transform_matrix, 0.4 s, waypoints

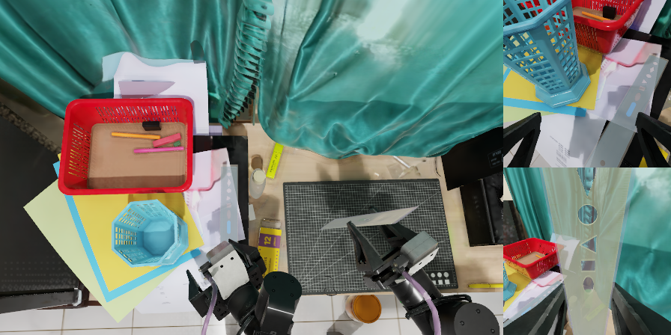R 379 8 213, 85 53 -2, 53 -85 1, 39. L 325 255 88, 64 53 -55, 58 -81 -11, 88. Camera 318 216 768, 26 -5 -96, -2 -100 5
right matrix: 0.013 0.530 0.848 0.379 0.015 -0.848 0.529 0.008 1.000 0.006 -0.019 0.213; gripper: 0.039
left matrix: 0.501 0.578 0.644 0.325 0.245 -0.809 0.534 0.255 0.830 -0.110 -0.547 0.088; gripper: 0.088

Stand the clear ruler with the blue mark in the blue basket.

right matrix: 0.014 0.529 0.848 0.379 0.013 -0.849 0.529 0.008 1.000 0.004 -0.019 0.213; gripper: 0.028
left matrix: 0.898 0.254 0.358 0.354 0.186 -0.959 0.215 0.222 0.398 -0.126 -0.909 0.087; gripper: 0.090
